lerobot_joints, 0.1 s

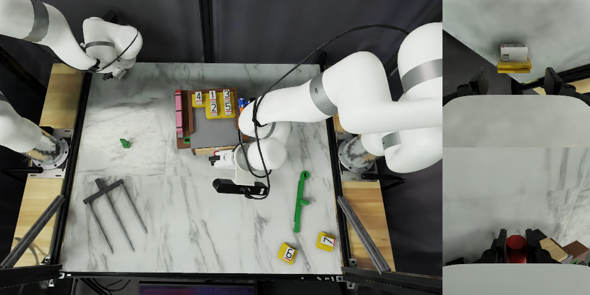R joints 2 11 -41 -88 10 -6, -37 -50 58, 18 50 -85, -9 87 49, 22. L joints 43 6 -41 39 52 -133, 323 332 61, 32 46 -83, -83 56 0, 75. Camera -317 -66 991, 33 1 -94, 1 -100 0
{"right_j1.pos": 1.5, "right_j2.pos": 11.4, "right_j3.pos": -40.8, "right_j4.pos": -88.2, "right_j5.pos": 9.7, "right_j6.pos": -6.3, "right_grip.pos": 24, "left_j1.pos": 42.8, "left_j2.pos": 6.1, "left_j3.pos": -40.7, "left_j4.pos": 39.5, "left_j5.pos": 51.7, "left_j6.pos": -133.2, "left_grip.pos": 84}

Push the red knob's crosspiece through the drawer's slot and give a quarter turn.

{"right_j1.pos": 2.0, "right_j2.pos": 11.2, "right_j3.pos": -40.1, "right_j4.pos": -75.5, "right_j5.pos": 10.4, "right_j6.pos": -18.4, "right_grip.pos": 13, "left_j1.pos": 42.8, "left_j2.pos": 6.1, "left_j3.pos": -40.7, "left_j4.pos": 39.5, "left_j5.pos": 51.7, "left_j6.pos": -133.2, "left_grip.pos": 85}
